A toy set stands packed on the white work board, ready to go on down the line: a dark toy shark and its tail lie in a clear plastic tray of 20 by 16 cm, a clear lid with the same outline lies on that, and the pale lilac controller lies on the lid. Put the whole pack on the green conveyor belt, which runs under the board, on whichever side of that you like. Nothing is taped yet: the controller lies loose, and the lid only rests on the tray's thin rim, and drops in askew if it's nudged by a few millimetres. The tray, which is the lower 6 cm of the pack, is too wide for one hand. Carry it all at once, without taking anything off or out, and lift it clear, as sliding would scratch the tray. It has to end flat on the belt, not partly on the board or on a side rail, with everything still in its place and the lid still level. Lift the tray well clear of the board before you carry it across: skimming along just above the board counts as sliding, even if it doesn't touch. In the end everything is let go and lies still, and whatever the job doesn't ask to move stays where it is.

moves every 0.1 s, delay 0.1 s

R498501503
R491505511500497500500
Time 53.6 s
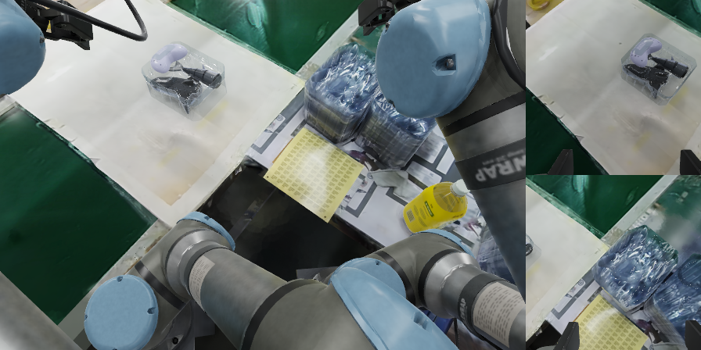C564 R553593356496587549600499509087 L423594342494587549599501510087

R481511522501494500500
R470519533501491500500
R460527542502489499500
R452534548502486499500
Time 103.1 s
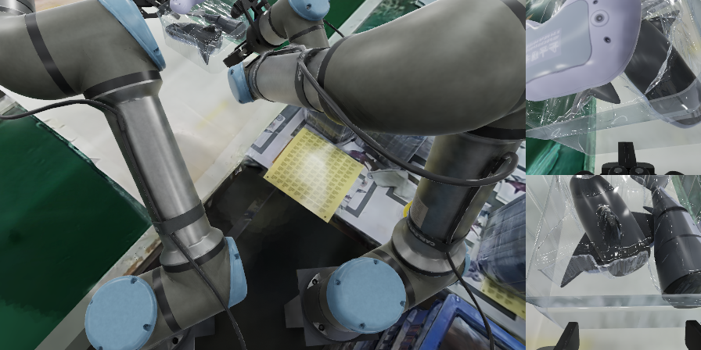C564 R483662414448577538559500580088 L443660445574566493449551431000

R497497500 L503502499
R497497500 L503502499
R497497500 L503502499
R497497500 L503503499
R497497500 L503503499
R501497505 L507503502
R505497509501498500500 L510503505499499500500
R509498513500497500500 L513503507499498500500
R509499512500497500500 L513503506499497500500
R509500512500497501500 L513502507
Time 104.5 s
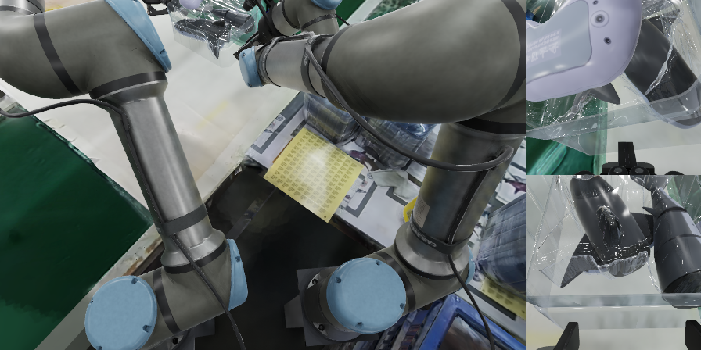C564 R490662421447577536556500583088 L447660450575566496452550428000

R508500512500497500500 L513502507500498500500
R509499512500497500500 L514501507499498500500
R508499512500497501500 L513503507
R508500512501497501500 L514501507499498499500
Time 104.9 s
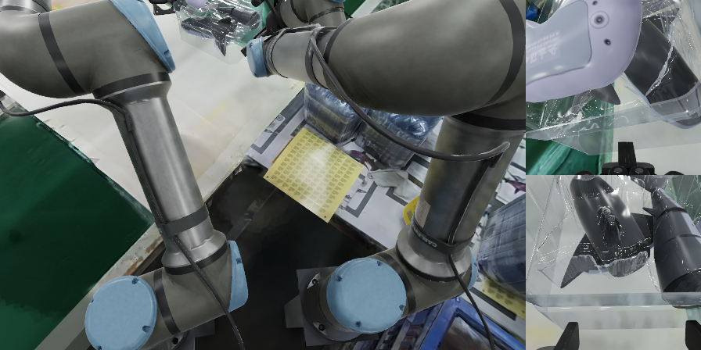C564 R494663425446577533553500585088 L451661453574567499454550426000

R508500512501497501500 L514504507
R509500512500497500500 L514505507499497499500
R508500512500497500500 L514503507
R508500512500497500500 L514504507499497500500
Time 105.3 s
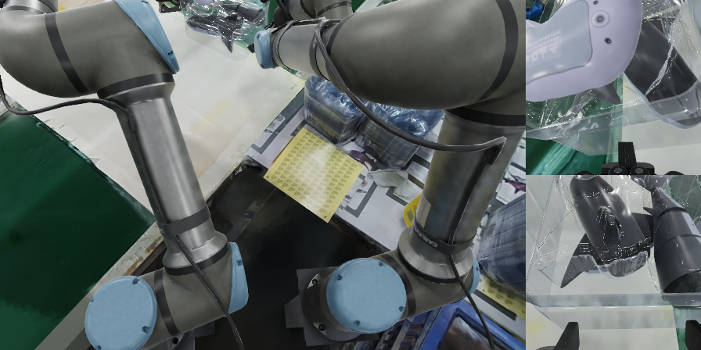C564 R499663430445577532550500586088 L454661456575566501457550425000

R508500512501497501500 L514502507
R508500512501497501500 L514504507500498499500
R508500512501497501500 L514502507500498499500
R507501512500497500500 L514504507
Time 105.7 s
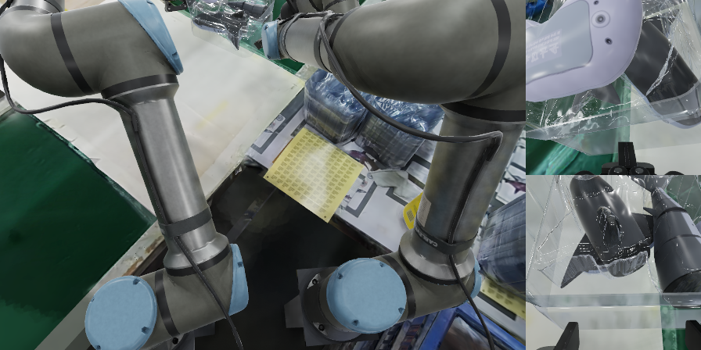C564 R503664434444577531547500588088 L458662459575567504459550424000

R508501512500497500500 L514503507499498500500
R508501512500497500500 L515503507499498499500
R508500511500497501500 L515504506
R507501512500497501500 L514505506499498499500
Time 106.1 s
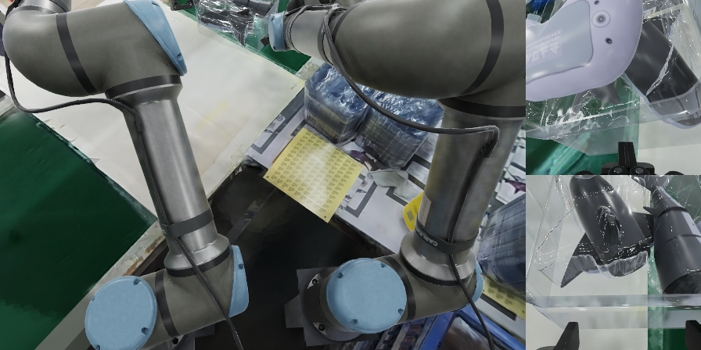C564 R507665438443577529545500589088 L461662462574567506461550423000

R507501512500497501500 L514505507
R507501512501497500500 L515505507499497500500
R507500512501497500500 L515504507
R507501512500497501500 L515505506499497499500
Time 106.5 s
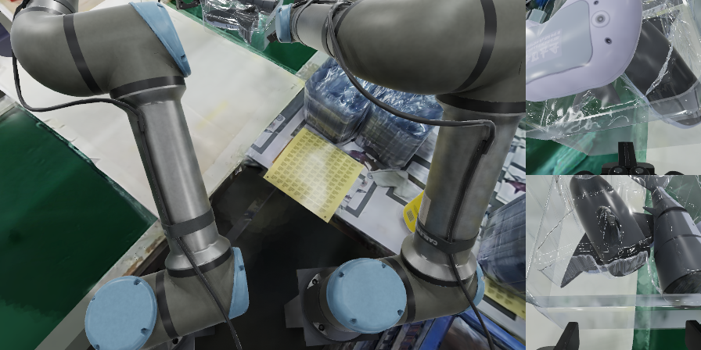C564 R511666442442577527542500591088 L464663465574567508464550421000

R507501512500497501500 L515502507
R507502512500497501500 L516505507500498499500
R507501512501497500500 L516504507
R507501512500497501500 L515505506500498500500
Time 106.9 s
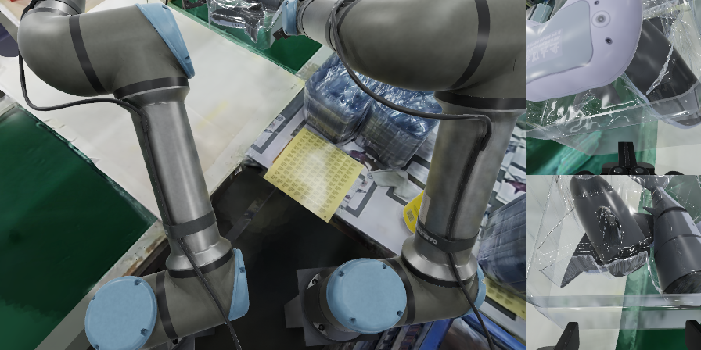C564 R515666447441577525539500592088 L468664468574567511466550421000

R507501511500497501500 L516505506499498499500
R507502512500497501500 L516506506
R506502512501497500500 L516504507499498499500
R506502512501497500500 L515505507
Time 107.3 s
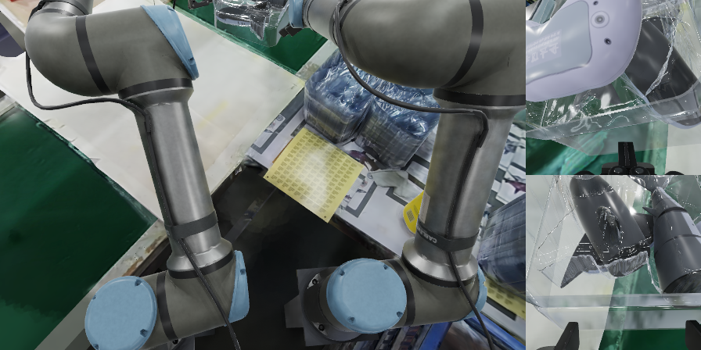C564 R519668451440577523537500593088 L471665470574567513468550420000

R506502512500497501500 L516506507499498499500
R506502512500497501500 L516506506499498499500
R506502512500497501500 L516505506
R506502511500497500500 L516506506499498500500
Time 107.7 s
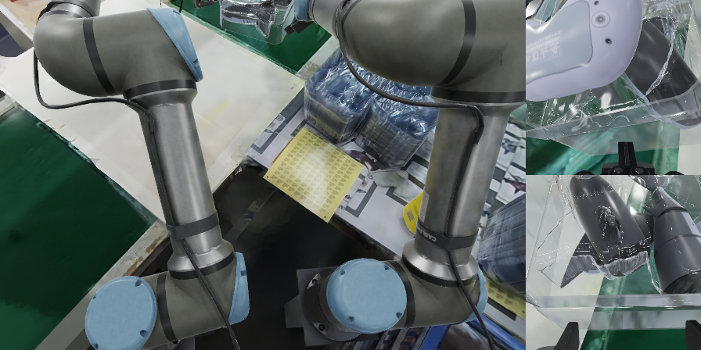C564 R523669455440577521534500594088 L475666473573567515471550418000

R506503512500497501500 L516507506500498500500
R506503512500497501500 L516507506
R505503511501497501500 L516507505499498499500
R506503512501497500500 L516506506
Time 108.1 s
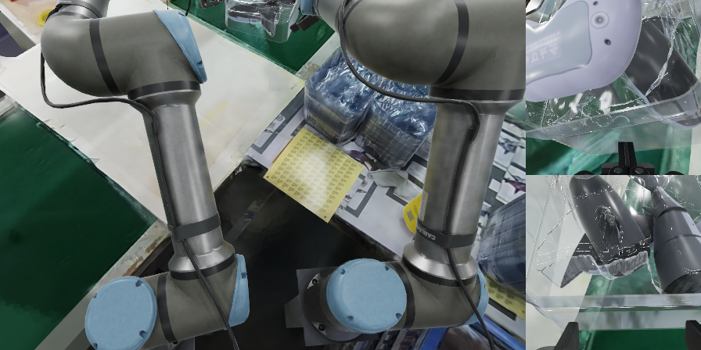C564 R527670459439577519531500595088 L478667476572567518473550418000

R505503512500497501500 L516507506499498499500
R506504512500497501500 L517508507
R505503511500497501500 L517507506500498499500
R505504511501497500500 L517508506
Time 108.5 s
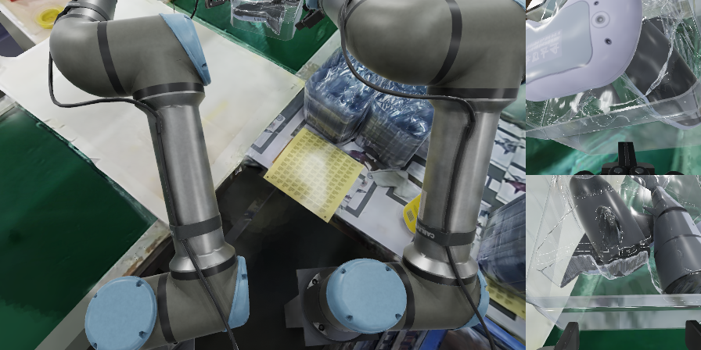C564 R531672464439577518528500596088 L481669479572567520476550417000

R504504512500497501500 L516507505499498499500
R505505512500497501500 L516507506499498499500
R504505511500497501500 L516508506
R504506511500497501500 L517510506500499500500
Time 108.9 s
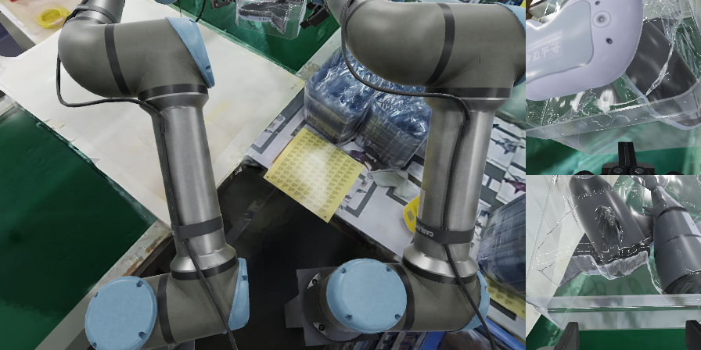C564 R534673467438577516526500597088 L484670481572566522479550416000

R504507511500497501500 L516510505499499500500
R504507511500497501500 L516510505499498500500
R504507510500497500500 L516510505
R503508510500497501500 L516511505500499499500
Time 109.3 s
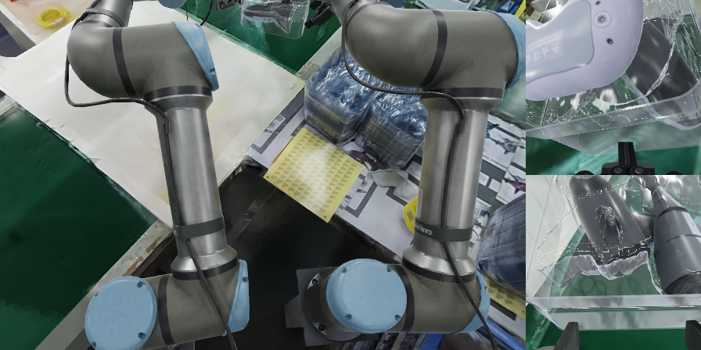C564 R538676472438577514523500597088 L488673484571567524481550415000

R502509510500497501500 L515512505
R502511509 L515513504500499499500
R502510509500497501500 L515513504499499499500
R501512507 L514514503
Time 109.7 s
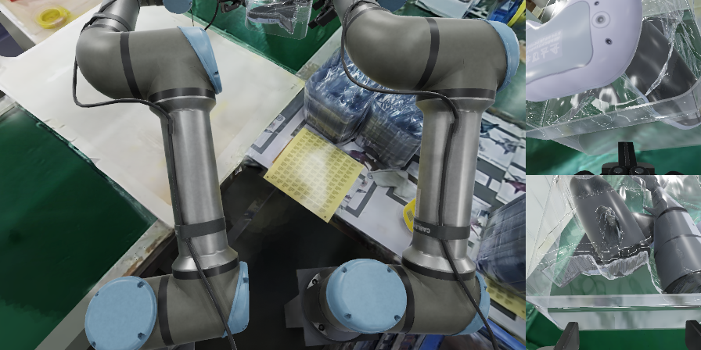C564 R541680475437577513520500598088 L491677486570566525483550415000

R499513507 L513517502499499500500
R498515505 L512517502
R498514506501498500500 L512517502
R497508503 L511513500
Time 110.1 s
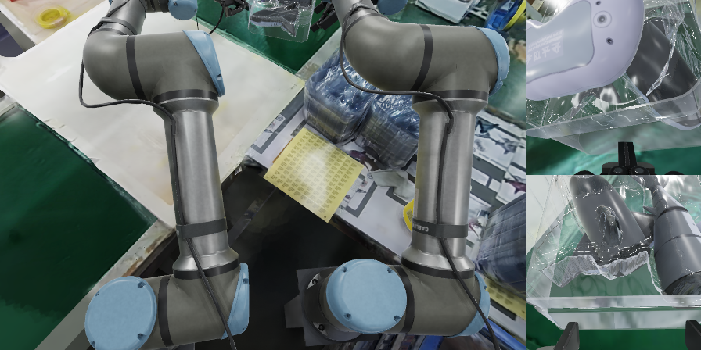C564 R543684477437577512519500598088 L492681488569567527485550415000

R495507502 L509511499
R494509501 L509511498
R494513501 L509514499
R495512501 L509514499
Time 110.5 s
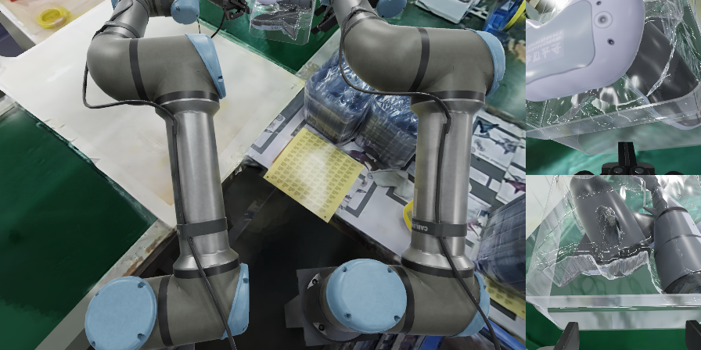C564 R544688478437577512518500598088 L493685488569567527485550415000

R495509501 L509513499500500499500
R494509501 L509512498
R494506501 L508508498
R494506500 L508507498
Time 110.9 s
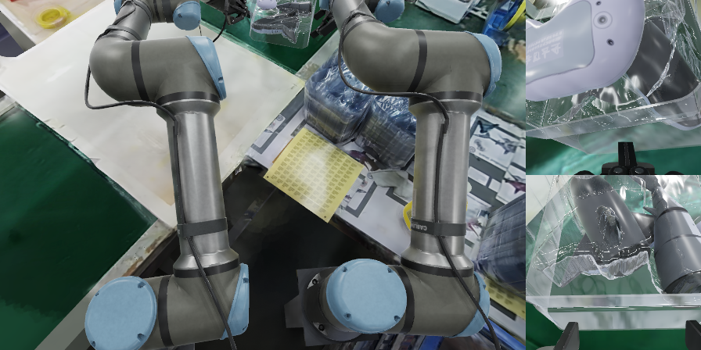C564 R544691479437577512518500598088 L493689488569567527485550415000

R494505500 L508508498
R494506500 L508509498
R494506500 L508508498
R494506500 L508507498
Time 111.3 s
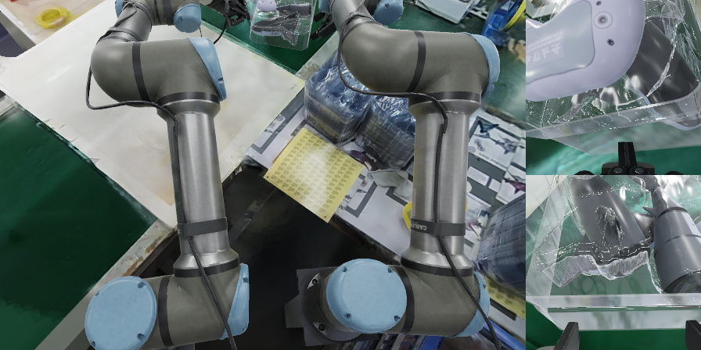C564 R544693479437577512518500598088 L493691488569567527485550415000

R494506500 L508508498
R494505500 L508507498
R494504500 L508507498
R494504500 L508506498
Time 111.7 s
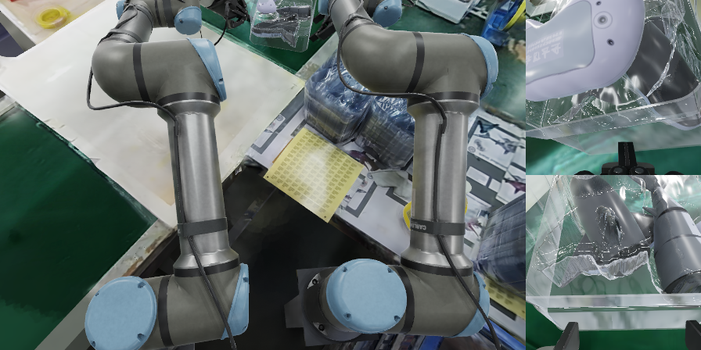C564 R544695479437577512518500598088 L493693488569567527485550415000

R494504500 L508506498
R494504500 L508505498
R494503500 L508505498
R494503500 L508505498
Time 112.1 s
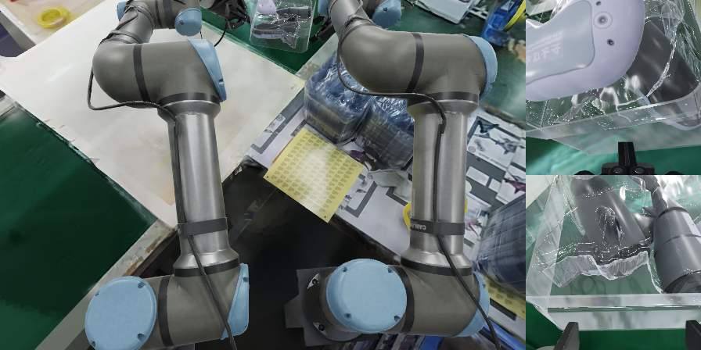C564 R544696479437577512518500598088 L493694488569567527485550415000

R494503500 L508505498
R494503500 L508505498
R494503500 L508505498
R494503500 L508505498
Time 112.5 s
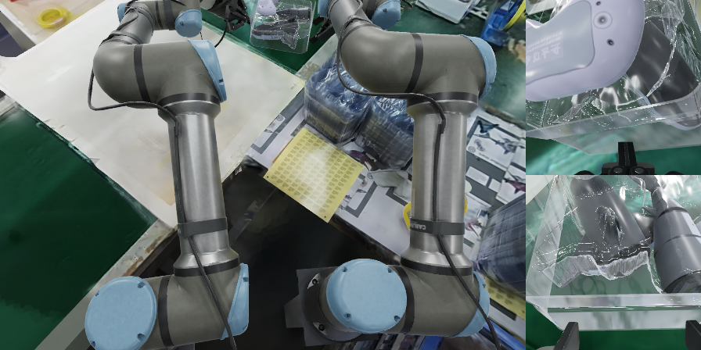C564 R544697479437577512518500598088 L493695488569567527485550415000

R494503500 L508505498
R494503500 L508505498
R494503500 L508504498
R494502500 L508503498
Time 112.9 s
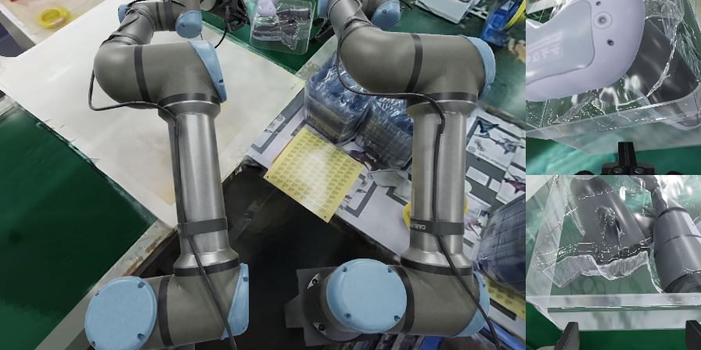C564 R544698479437577512518500598088 L493696488569567527485550415000

R494501500 L508503498
R494501500 L508503498
R494501500 L508502498
R493500500 L508502498
R493500500 L508502498
R494500500 L508502498
R494500500 L508502498
R494501500 L508503498
R493502500 L508504498
R493503500 L508505498
R494503500 L508505498
R494503499 L508504497
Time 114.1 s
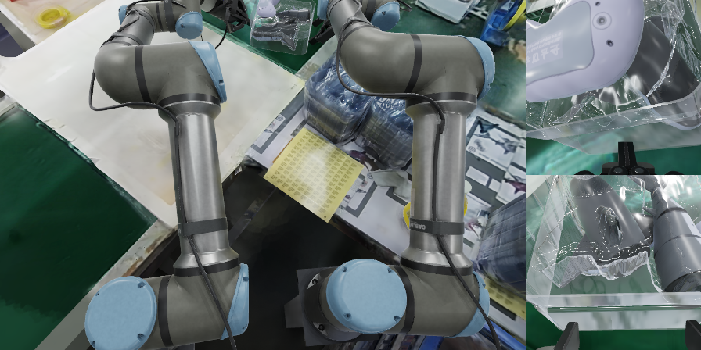C564 R544699479437577512518499598088 L494697489569567527485550415000

R494503499 L508503497
R494503499 L508503497
R493502499 L508502498
R493502499 L508502498
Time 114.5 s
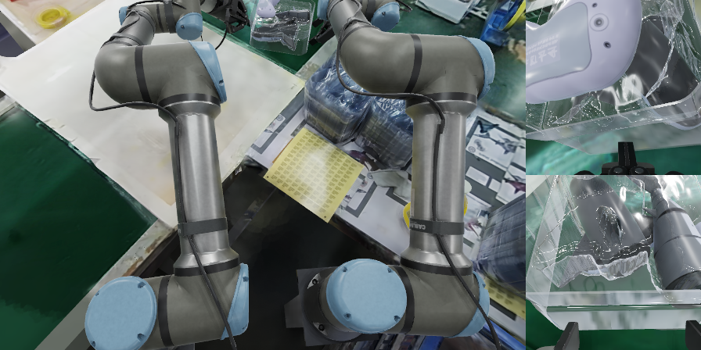C564 R544699479437577512518499598088 L494697488569567527485550415000

R493502499 L508502498
R493502499 L508502498
R493502499 L508502498
R494502499 L507503498
R495502499 L506504498
R497502499 L505504499
R498503499 L503504499
R501503499 L500502500
R503503499 L497501500
R508498498 L492497501
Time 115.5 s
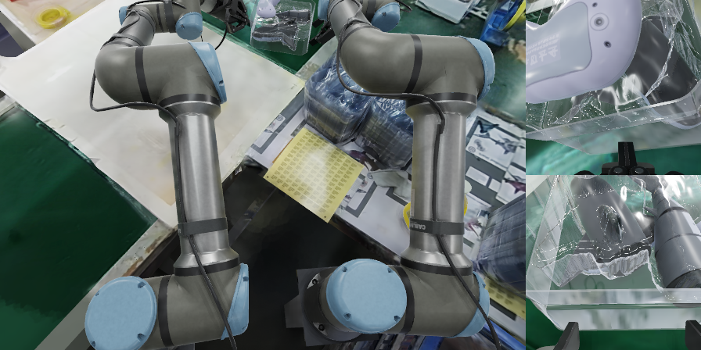C564 R545699479437577511517499599088 L494697488570566527485550415000

R512494498 L486494502
R515483497 L484484503500500500540
R514472498 L484474503500500500540
R513461498 L486463503500500500540
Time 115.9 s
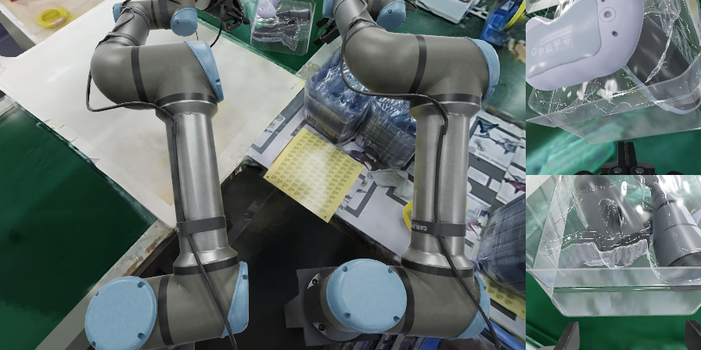C564 R549697478437577511517500599087 L490694489570566526485550415007

R512457499 L486458503500500500540
R509457499 L490457503501500500540
R507460499 L492460502501500500540
R504469499 L495470501500500500536
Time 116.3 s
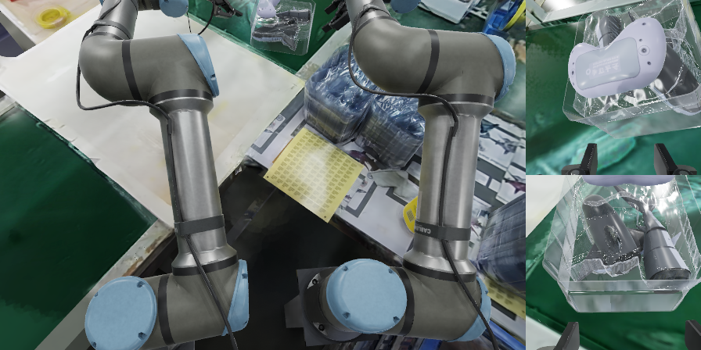C564 R553683477437577511517500599087 L486680490570566526485550415057

R504475500 L495477501500500500524
R502487500 L497489501500500500512
R501493501 L498494500
R500498500 L499498500
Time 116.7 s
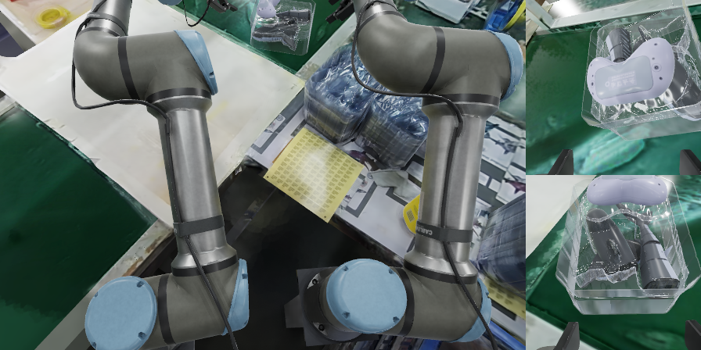C564 R554675477437577511517500599087 L484673490570566526485550415087

hold
hold
hold
hold
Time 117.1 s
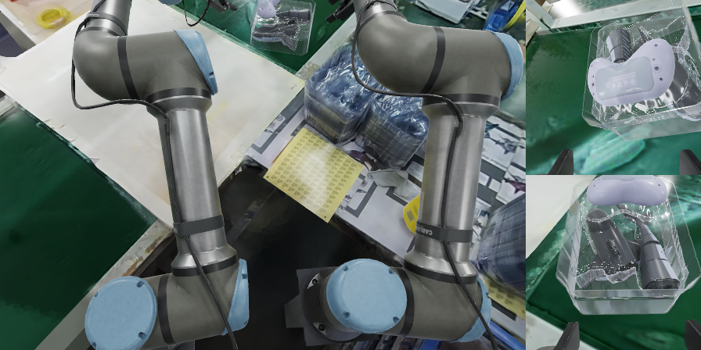C564 R554675477437577511517500599087 L484673490570566526485550415087

hold
hold
hold
hold
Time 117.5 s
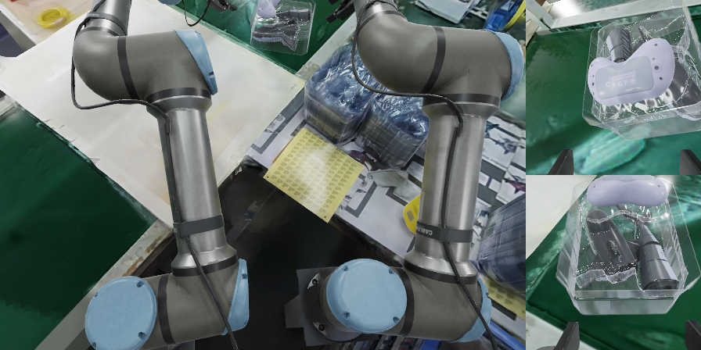C564 R554675477437577511517500599087 L484673490570566526485550415087

hold
hold
hold
hold
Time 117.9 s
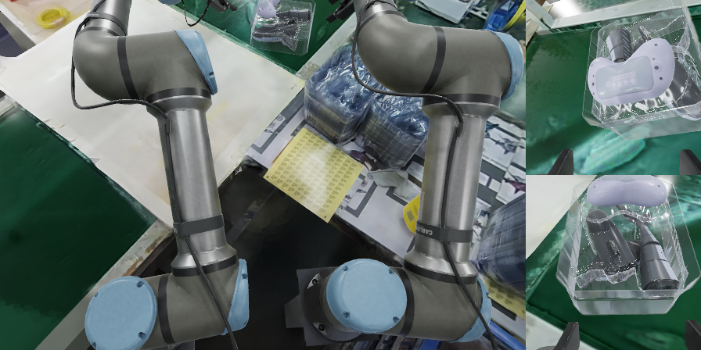C564 R554675477437577511517500599087 L484673490570566526485550415087

hold
hold
hold
hold
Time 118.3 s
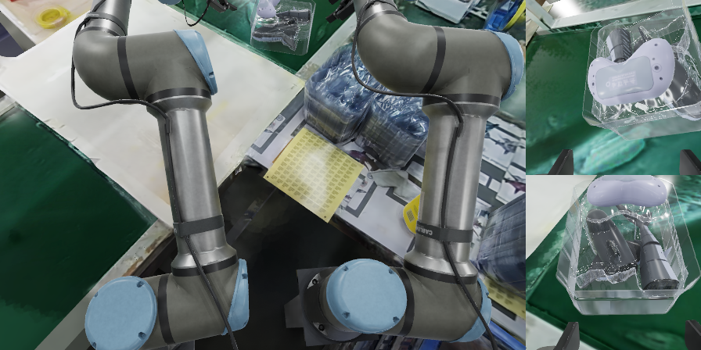C564 R554675477437577511517500599087 L484673490570566526485550415087

done
